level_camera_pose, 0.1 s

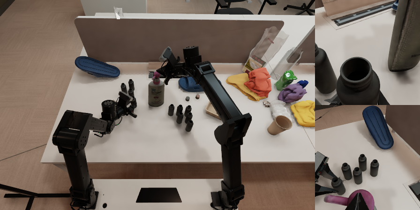R 15 586 598, -83 44 36, 40 0 92, 0. L -124 801 562, 55 32 77, 81 -1 -58, 30. Camera 863, 1 82 57, 100 -2 0
R504646399417544536540500592000 L469700391555532577581499442030

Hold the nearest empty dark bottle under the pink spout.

L473690387553538576583499444000
